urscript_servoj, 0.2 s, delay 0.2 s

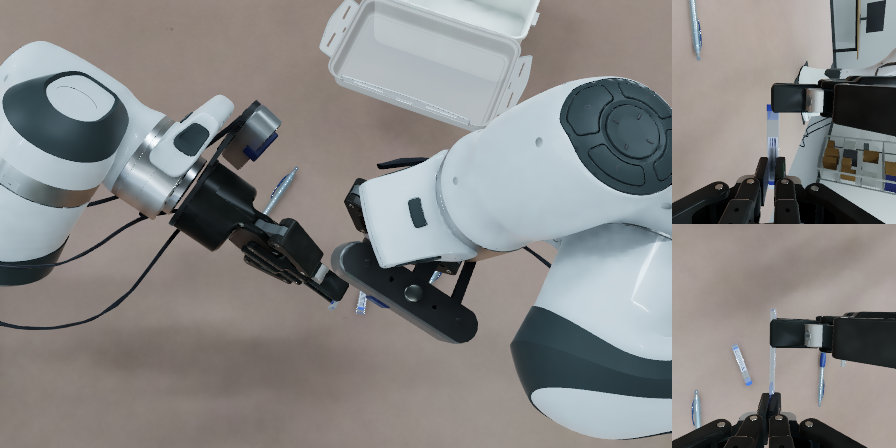R joints 66 -1 -5 -146 -2 168 -91, 281 -49 172, 22 34 -92, 40 82 40, 3. L joints 23 49 -75 -136 -58 159 45, 233 -6 163, -44 -80 -40, -22 -34 91, 10. Camera 0 -3 799, 43 -1 -90, 0 -100 1
servoj([1.1448, -0.0187, -0.0917, -2.5396, -0.0352, 2.9341, -1.5932]) # right
rq_move(245) # right
servoj([0.4018, 0.8520, -1.3162, -2.3811, -1.0115, 2.7716, 0.7934]) # left
rq_move(227) # left

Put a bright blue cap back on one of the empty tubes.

servoj([1.1435, -0.0183, -0.0873, -2.5393, -0.0267, 2.9345, -1.6055]) # right
rq_move(198) # right
servoj([0.3991, 0.8534, -1.3146, -2.3782, -1.0120, 2.7715, 0.7928]) # left
rq_move(231) # left
